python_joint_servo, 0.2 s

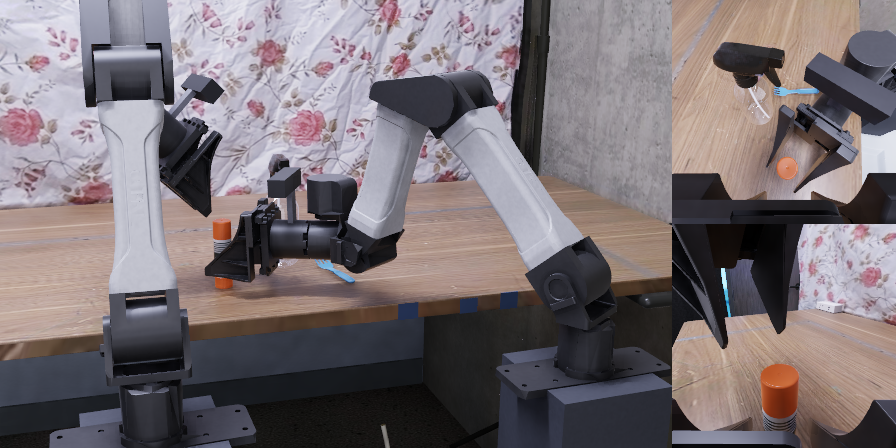R joints 32 132 58 71 -28 -1, 421 105 32, 50 87 -3, 87 -50 0, 56. L joints -4 115 103 -66 44 71, 411 135 129, 11 -70 -71, -99 -16 1, 46. Camera -797 310 430, 92 -29 -26, -30 -95 0
right.servo_j([0.553, 2.297, 1.017, 1.241, -0.495, -0.022])
right.gripper.move(0.056)
left.servo_j([-0.064, 2.004, 1.797, -1.145, 0.760, 1.247])
left.gripper.move(0.046)

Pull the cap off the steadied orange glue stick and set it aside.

right.servo_j([0.556, 2.297, 1.013, 1.241, -0.492, -0.017])
left.servo_j([-0.083, 2.014, 1.768, -1.077, 0.745, 1.205])
left.gripper.move(0.045)
